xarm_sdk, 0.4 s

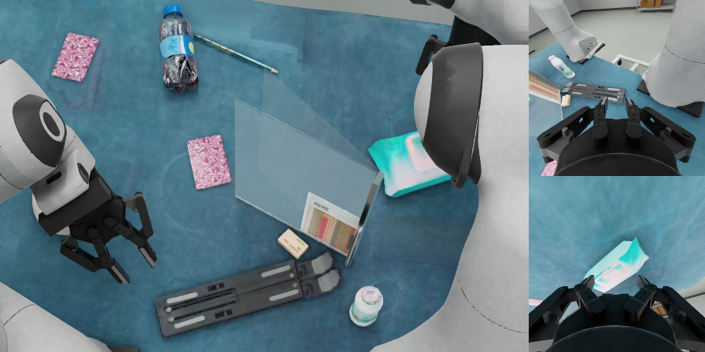R 452 -283 95, -51 2 -86, -32 -93 17, 85. L 163 173 103, -51 -53 -67, -57 80 -20, 36. Camera -113 -34 1219, 35 3 -93, 8 -100 0
right.set_servo_cartesian([452.0, -282.7, 95.2, 169.0, 28.6, -24.4])
right.set_gripper_position(849)
left.set_servo_cartesian([163.1, 173.1, 103.3, -163.8, -45.6, -156.0])
left.set_gripper_position(361)

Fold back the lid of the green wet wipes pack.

right.set_servo_cartesian([456.2, -287.1, 88.5, 169.0, 30.6, -21.8])
left.set_servo_cartesian([154.2, 171.4, 79.6, -159.6, -48.0, -164.2])
left.set_gripper_position(365)
